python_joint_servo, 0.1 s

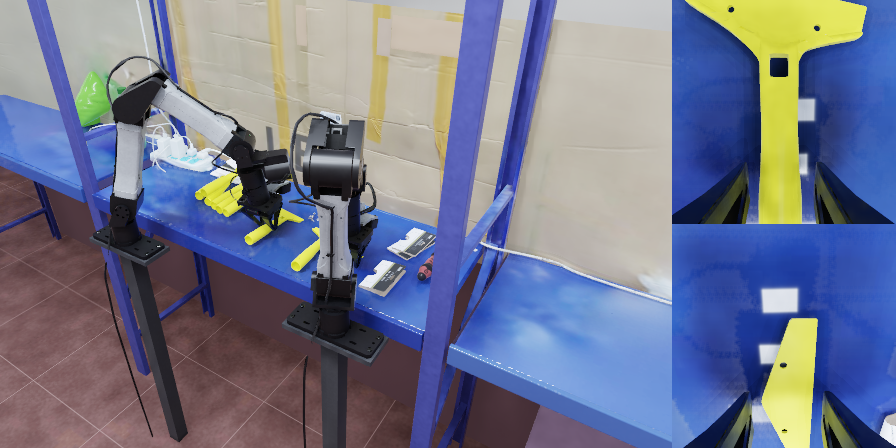R joints 23 83 42 -46 1 23, 206 -226 18, 6 0 -100, -1 -100 0, 42. L joints -56 105 66 -42 -11 -56, 225 31 27, 25 -3 -97, 0 -100 3, 41. Camera -661 -705 749, 73 43 -54, 51 -86 0
right.servo_j([0.406, 1.442, 0.727, -0.802, 0.024, 0.409])
right.gripper.move(0.042)
left.servo_j([-0.982, 1.833, 1.160, -0.734, -0.198, -0.974])
left.gripper.move(0.041)

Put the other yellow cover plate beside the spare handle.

right.servo_j([0.407, 1.465, 0.732, -0.792, 0.018, 0.410])
right.gripper.move(0.043)
left.servo_j([-0.980, 1.850, 1.137, -0.728, -0.208, -0.971])
left.gripper.move(0.042)
